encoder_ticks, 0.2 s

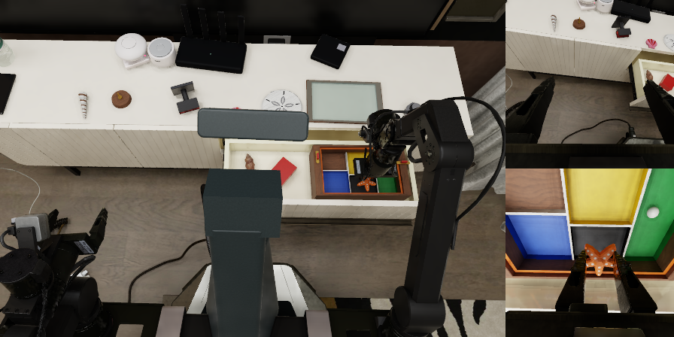R joints 0 113 -66 19 -2 0, 338 -328 125, -1 -1 -100, 3 -100 1, 32. L joints -2 1 -2 -3 1 -9, 153 331 376, 91 -1 -41, 6 -99 14, 101. Camera -5 -12 1069, 36 0 -93, 3 -100 1
2054,3330,1297,2259,2023,2050,32,2026,2055,2025,2009,2064,1949,101

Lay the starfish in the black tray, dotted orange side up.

2051,3350,1311,2218,2025,2064,27,2026,2055,2025,2009,2064,1949,101
